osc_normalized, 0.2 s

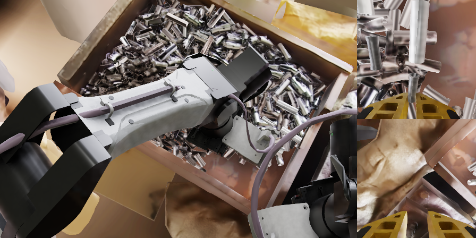R 226 -194 118, 3 2 -100, 88 46 4, 19. L 364 -40 10, 10 -18 -98, -96 24 -14, 6. Camera 108 -28 702, 36 10 -93, 27 -96 0

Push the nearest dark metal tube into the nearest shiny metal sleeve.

[0.000, 0.000, 0.000, 0.000, 0.000, 0.000, 0.60, -0.056, 0.145, 0.121, 0.036, -0.012, 0.017, 1.00]
